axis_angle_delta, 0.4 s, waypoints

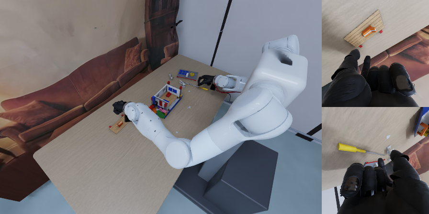R 368 -337 74, 75 48 -46, -41 88 26, 32, tips 5 -129 190, 5 -169 193, -6 -136 119, 4 -135 105, 26 -135 103. L 631 263 105, 15 -26 -95, 99 4 15, 29, tips 15 134 191, 18 173 189, -2 143 106, 14 142 90, 40 133 86. Camera 75 610 843, 39 -54 -75, -81 -59 0

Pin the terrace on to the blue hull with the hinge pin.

right position: -2.8 -2.0 -1.4; rotation: -0.56 -0.04 -0.83 9.4; gripper: 3.1
left position: 0.6 3.0 -4.7; rotation: 0.78 0.62 -0.10 0.9; gripper: 3.2; thumb: 0.0 0.0 0.0; index: 0.0 0.0 0.0; little: 0.0 0.0 0.0
